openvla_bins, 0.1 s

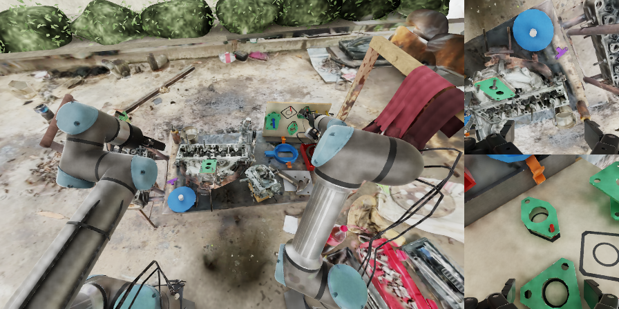R 406 -207 1095, -7 -34 94, -82 -52 -25, 81. L -291 -36 745, 20 15 97, -94 -25 23, 82. Camera 924, -2 -63 -77

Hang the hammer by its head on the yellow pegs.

128 129 127 128 128 128 192 128 128 128 128 128 128 238
